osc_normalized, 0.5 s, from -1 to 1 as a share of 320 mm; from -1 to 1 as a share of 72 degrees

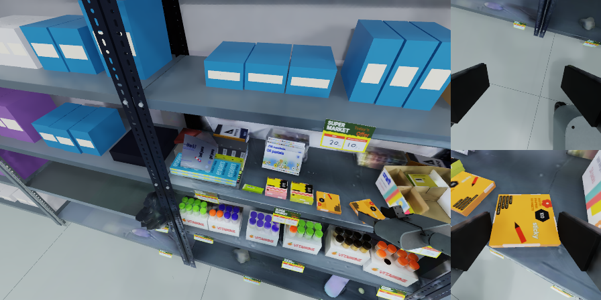R 671 -466 27, 76 17 -63, 21 -98 0, 77. L 418 406 -277, 43 0 -90, -1 -100 -1, 88. Base. Camera 260 2 680, 75 4 -67, 3 -100 -2

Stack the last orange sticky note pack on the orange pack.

[0.001, 0.002, 0.058, 0.000, 0.000, 0.002, -0.64, 0.000, 0.000, 0.000, 0.000, 0.000, 0.000, -0.99, 0.000, 0.000, 0.000]
